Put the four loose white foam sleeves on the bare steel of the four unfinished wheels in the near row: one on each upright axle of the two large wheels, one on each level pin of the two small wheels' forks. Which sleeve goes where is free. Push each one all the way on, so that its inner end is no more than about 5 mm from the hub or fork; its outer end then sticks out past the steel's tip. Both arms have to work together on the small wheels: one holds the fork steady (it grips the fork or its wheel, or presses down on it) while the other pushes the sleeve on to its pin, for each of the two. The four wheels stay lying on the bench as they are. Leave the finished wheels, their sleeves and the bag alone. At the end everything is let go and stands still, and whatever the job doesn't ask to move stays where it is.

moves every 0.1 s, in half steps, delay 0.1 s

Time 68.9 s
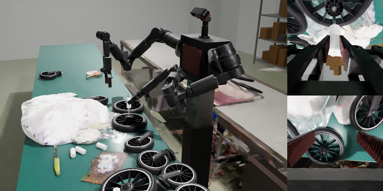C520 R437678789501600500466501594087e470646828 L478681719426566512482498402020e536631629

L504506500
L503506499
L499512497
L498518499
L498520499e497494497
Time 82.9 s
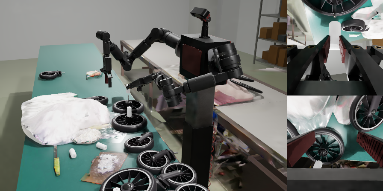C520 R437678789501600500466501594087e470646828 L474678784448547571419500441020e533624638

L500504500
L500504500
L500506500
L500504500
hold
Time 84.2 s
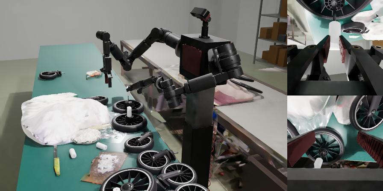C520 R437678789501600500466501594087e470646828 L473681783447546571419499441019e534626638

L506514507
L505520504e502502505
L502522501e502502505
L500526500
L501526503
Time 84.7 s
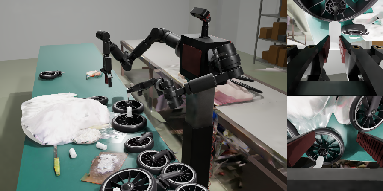C520 R437678789501600500466501594087e470646828 L473685783447546572419499441019e535628639

L502522501
L502524501
L502526501
L502522501
L502522501
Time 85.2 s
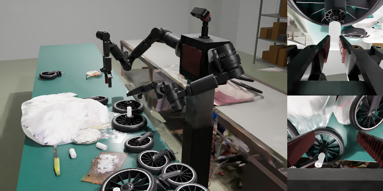C520 R437678789501600500466501594087e470646828 L474691783447546571419499441019e538632640

L502526501e504506506
L502522501e502502505
L500514500
L500510500
L500506500
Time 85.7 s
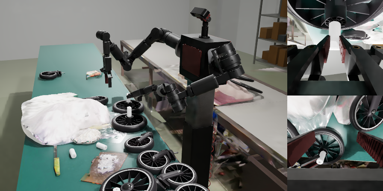C520 R437678789501600500466501594087e470646828 L473695784447545572419499441019e539634641

L498502499
L498502499500500500527
L500504500500500500527
L500504500500500500521e496492500
L502500501500500500505e493490502
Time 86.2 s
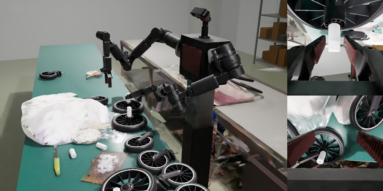C520 R437678789501600500466501594087e470646828 L473696784447546572419500441043e539634641

hold
hold
hold
L501488498
L501476496
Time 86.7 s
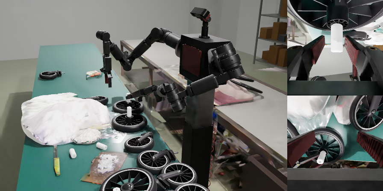C520 R437678789501600500466501594087e470646828 L475696784448545572419499442045e538633642

L501470496
L501474496
L501474496500500500505
L502472494500500500505
L502470494500500500505
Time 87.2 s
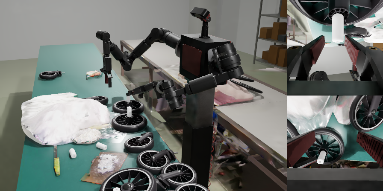C520 R437678789501600500466501594087e470646828 L475689784448545572419500442047e535628640

L502470494
L501472496
L501484498
L500496500e494486500
Le495488502
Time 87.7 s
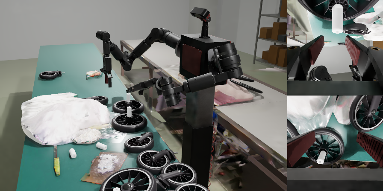C520 R437678789501600500466501594087e470646828 L476683783448545572419500442049e533624638

hold
hold
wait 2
L495496496501498498500e499498497
L482482491507490492500e500502494
L464466482516480485500e502508488
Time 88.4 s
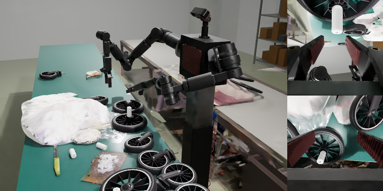C520 R437678789501600500466501594087e470646828 L475683783447545572420501440049e532623638

L445454471524470477500e504514482
L430446454530462471500e507520477
L415442436537454463500e509524471
L402444414543448459500e511528466
L396452390547442454500e514532463
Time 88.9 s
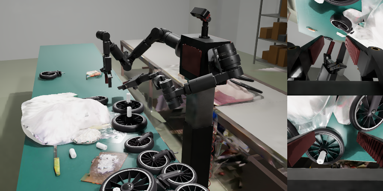C520 R437678789501600500466501594087e470646828 L457669771436542564448538423049e534627633

L395466364551438449500e517536460
L399482342555434446500e521540456
L408502323556432442500e525542456
L423522311557430440500e529542457
L441538303557430438500e531542456
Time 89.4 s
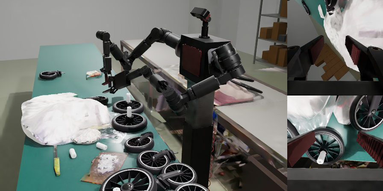C520 R437678789501600500466501594087e470646828 L432664732426550544521581445049e539636622

L464554301557430440500e535544458
L484566304559430441500e540544457
L504574312555434444500e541542460
L521576324552436447500e542540462
L534576340549440448500e542536467
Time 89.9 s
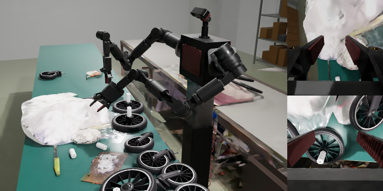C520 R437678789501600500466501594087e470646828 L427682678436571530577558526049e549648611

L546572359545446453500e541534471
L553562377541450458500e540530474
L555556394537456463500e538526478
L549544416531464469500e532522482
L542536434524472475500e526516486
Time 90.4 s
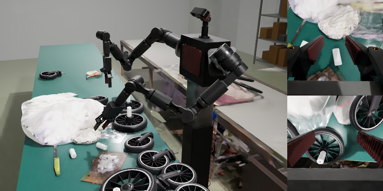C520 R437678789501600500466501594087e470646828 L440697648451580533569512572049e558655605

L532524454519478484500e521512489
L518514475510488491500e514508492
L508506490503496497500e505502498
hold
hold
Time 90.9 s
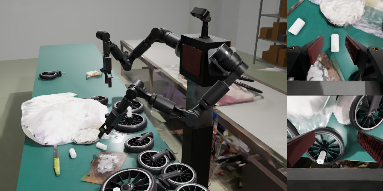C520 R437678789501600500466501594087e470646828 L445701641454581536561500579049e561657603

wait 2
R500500500500500500480 L493510506
R500500500500500500480 L488518510
R500500500500500500485 L485522511
Re493488525 L484522513
R500500500500500500505e491484531 L487520512
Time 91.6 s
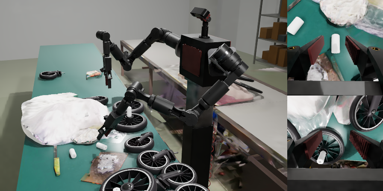C520 R437678789502600500466501594064e470646829 L443704642454581536561500580049e561657604

R499500504500498500484 L487520512
R500500500500500500484 L487522512
R501500498500500500488 L487524512
Re490480533 L487524512
Re488476538 L490518509
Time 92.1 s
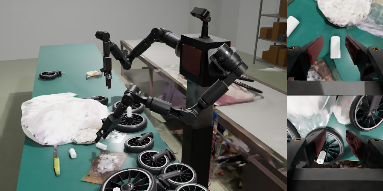C520 R437678788501600499466501594048e469644832 L439711645454581536561500580049e559656607

R500500504500498500484 L495520507500500500496
R502500501500500500484 L497524503e500498494
R503500499500502500487 L499528502e503498493
Re489476530 L500524500
R500500500500500500485e489474534 L500524500
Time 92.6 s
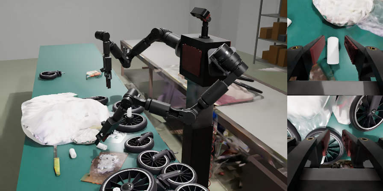C520 R437678789501600499466501594029e468642836 L438716648454581536561499579045e559656607

R499500502500498500484 L500526500
R501500498500500500488 L500524500
R503500499501502498490 L500512500500500500469
R502500501501502498490e493484519 L501502503500500500469
R500500500500500500495e496486518 L499500502500500500479
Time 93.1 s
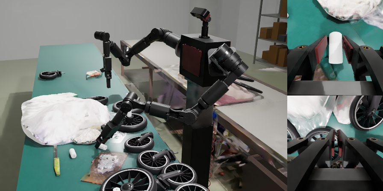C520 R437677789502600500466501594000e466639839 L438720646454581536561500580020e560657607

L500500500500500500495
L500500500500500500495
L500500500500500500495
L502492501500500500505
L504484500
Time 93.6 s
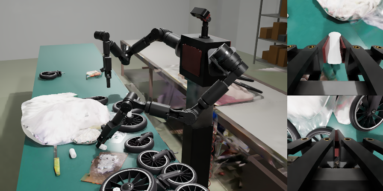C520 R437678789502600500466500594000e466638841 L438720646454581536561500580020e560657607

L504480500
Re494484521 L504482500e497494486
Re493480523 L502484501e497494486
L503486497
L503488499
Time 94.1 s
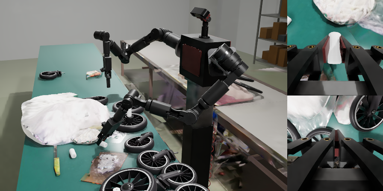C520 R437677789501600500465500594000e465635843 L439716647453581536561500579020e560656606

L503488499
Re494482521 L503490499
Re494480521 L503490499
L502492501
L500492500
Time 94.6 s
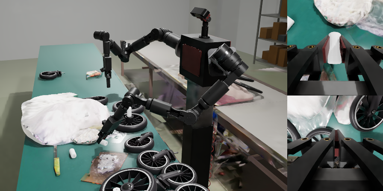C520 R437677789501600500466500594000e464633845 L439713647453581536561500579020e560656605

L501494498
L503494499
Re496484516 L502494501
Re496484518 L500494500
L500494500
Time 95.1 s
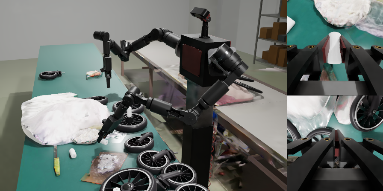C520 R437677789502600500466501594000e464632847 L440712647454581536561500579020e560656605

L501494498
L500494500
L500496500
L502496501
L503494499
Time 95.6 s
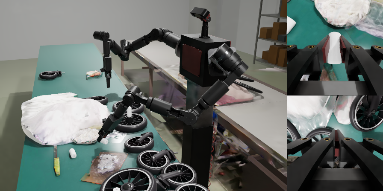C520 R437677789502600500466500594000e464631848 L440710647454581536561500579020e560656605

Re498488512 L501494498
Re498488512 L500494500
hold
hold
hold
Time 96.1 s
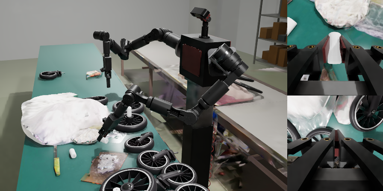C520 R437677789502600500466500594000e463630849 L440710647454581536561500579020e560656604

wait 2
L511500511498506499500e502502501
L537498537495520502500e511510504
L575498573492536505500e526520510
L613496604489550507500e539528515
L645490625486562508500e548532520
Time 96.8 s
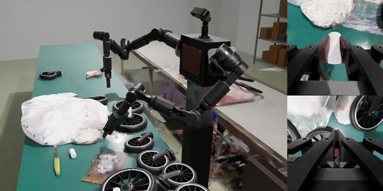C520 R437677789502600500466500594000e463630849 L450708656458582539574506567020e564658605

L670482632488570510500e555534523
L685476627491572514500e561534525
L690470614494570515500e564532524
L681464598497566514500e559528524
L658464574500556513500e549522523
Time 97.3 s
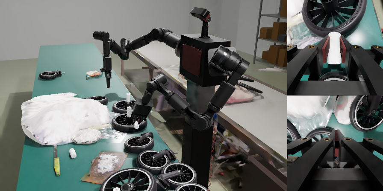C520 R437677789502600500466500594000e463630849 L498701689480583552597522503020e578666611

L620468551500542511500e540516517
L574480530502524507500e526510510
L529492513501510503500e511504504
L507500503
hold
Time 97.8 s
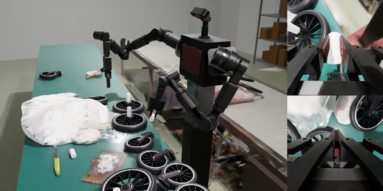C520 R437677789502600500466500594000e463630849 L515697697487581557595527483020e584669614

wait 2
R501502496e500502500
R500504487496494499500e501504496
R504510474493488495500e502508490
R505514459489484494500e502512484
R508516445488478493500e502516477
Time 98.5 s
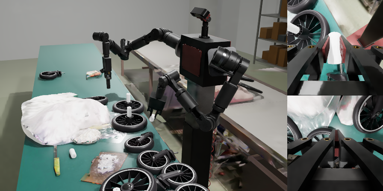C520 R437679786504600497460504592000e464631848 L515697697487582556595527483020e584669614

R509520435486474493500e502518471
R512522423481470493500e504520467
R516524412479468492500e505522463
R519524403478464492500e505522457
R522524395475460493500e505522453
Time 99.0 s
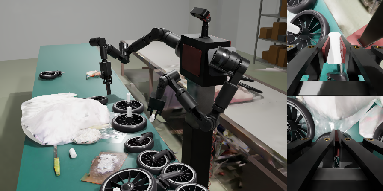C520 R440684767513598484437520575000e464635840 L515697697487582556595527483020e584669614

R527524388474458495500e506522449
R533524384474458496500e508522445
R537522379471456498500e509520441
R539522378470456500500e510518440
R544520376471456502500e511514438
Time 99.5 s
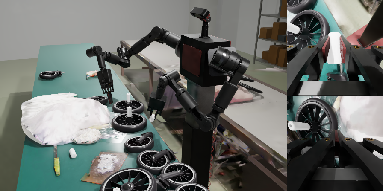C520 R447691738525591468414536537000e466640826 L515697697487582556595527483020e584669614

R550518378471456504500e512512434
R554516379472454507500e514510435
R557516382472456507500e514506435
R560514386473458509500e516504435
R562514393475460510500e516502440
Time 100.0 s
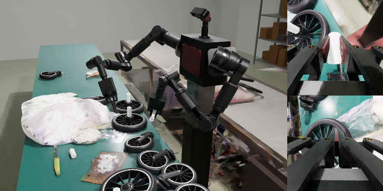C520 R461696705536583457407532484000e470643809 L515697697487582556595527483020e584669614

R563512400476460512500e515500442
R562512408476464512500e517498444
R559512417479466511500e517498449
R555512427481468512500e516494451
R552510434482472513500e514494456
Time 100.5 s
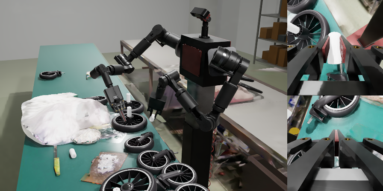C520 R475699684541578453414516451000e473643797 L515697697487582556595527483020e584669614

R546508445485476511500e514494463
R539506453488480508500e513494466
R531506463491484507500e511494472
R522504474493488506500e507494481
R514502486497492503500e504496489
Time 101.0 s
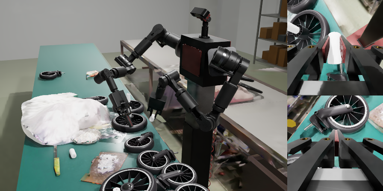C520 R484701672543576452424502435000e476642789 L515697697487582556595527483020e584669614

R507500494e502498494
hold
hold
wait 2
L500512500
L500524500
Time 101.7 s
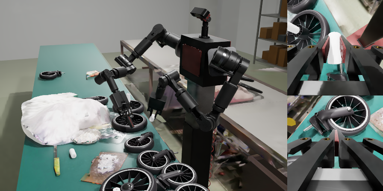C520 R486701671544576453426501433000e477641787 L515697697487582556595527482020e585669613

L501530498e509496465
L501528498e505494457
L500532496
L499532497
L500530500
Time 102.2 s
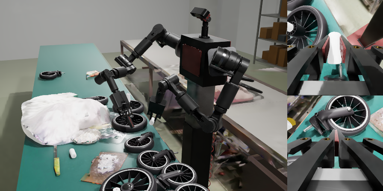C520 R486701671544576453426501433000e477641787 L515704698487581557595527482020e586669609

L501528498e510496474
L503516499e502494471
L501516496
L500520500
L500522500
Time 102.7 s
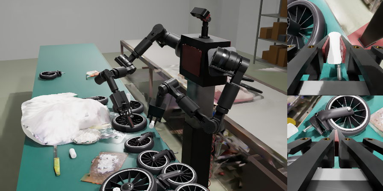C520 R486701671544576453426501433000e477641787 L515709697487581557595527482020e588668605

L500518500
L500516500e504496482
L500514500e503496480
L501510496
L501508498
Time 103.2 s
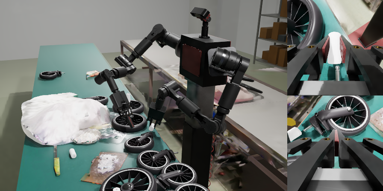C520 R486701671544576453426501433000e477641787 L515713697487581557594527482020e589668603

L501510498
L500510500
L500510500
L500508500
L500508500
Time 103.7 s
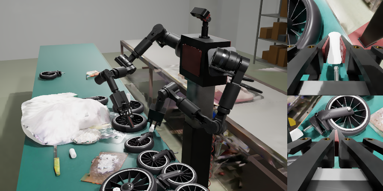C520 R486701671544576453426501433000e477641787 L515715697487581557595527482020e590668603

L500508500e504498489
L501506498e503496486
L501506498502498501500
L500506500
L501506498
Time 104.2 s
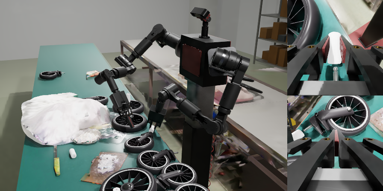C520 R486701671544576453426501433000e477641787 L515717697487581557595528483020e590668602

L499504497
L501504498
L501506498
L499506497
L499504497
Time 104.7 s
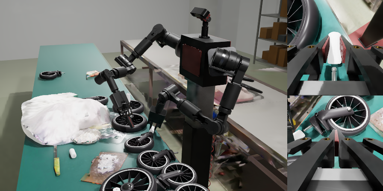C520 R486701671544576453426501433000e477641787 L515718697487581557595528483020e591668601

L501500498
L501498496
L500500496
hold
hold
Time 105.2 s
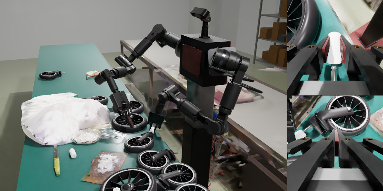C520 R486701671544576453426501433000e479643788 L515719696486581557595528483020e591668601

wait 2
R514502486493502495500e509514504
R544506452480508486500e535540509
R566508420467518475500e563568513
R568504410461526468500e584578516
R545502425466528470500e584570516
R521504455478522479500e560544512
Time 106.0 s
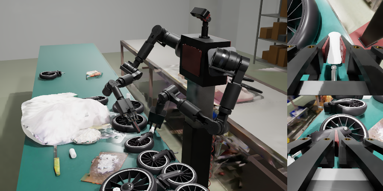C520 R496702655546555431418498443000e488653790 L515719696486581557595528483020e591668601

R507502481491512490500e528520506
R501502496
hold
hold
hold
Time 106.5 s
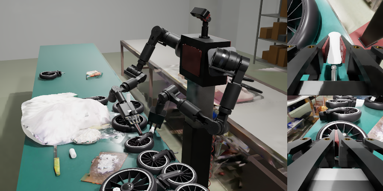C520 R498702651544547424414500450000e495658791 L515719696486581557595528483020e591668601

R501506498 L502498501
R501512496 L502496501498500499500
R501512496 L501496498
R501510496 L500496500497500501500
R501506498
R502506501
